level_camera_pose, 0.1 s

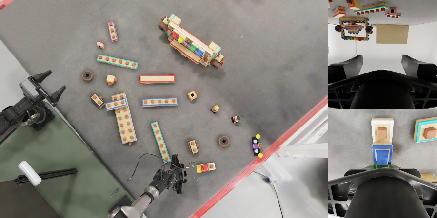R 88 1461 -74, 33 94 7, -19 -1 98, 30. L -448 1327 309, 72 13 68, -69 4 72, 86. Camera 1498, 0 99 14, 100 0 0
R522865232533594507481499598030 L388832327572513568431504572086

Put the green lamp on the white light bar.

R523865232534594508481499598017
